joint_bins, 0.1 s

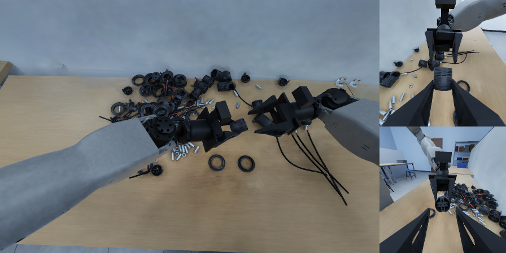R joints -19 -29 41 69 -30 21 82, 472 -39 147, -28 96 -9, 96 28 2, 54. L joints 19 46 -62 -94 33 -5 24, 456 18 127, 28 -89 -35, -95 -30 0, 37. Torso joints -171. Base. Head 0 62. Camera 247 122 573, 42 4 -91, 8 -100 -1

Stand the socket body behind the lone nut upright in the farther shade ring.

129 130 128 128 128 128 126 153 128 128 128 128 128 128 128 67 128 128 128 128 128 128
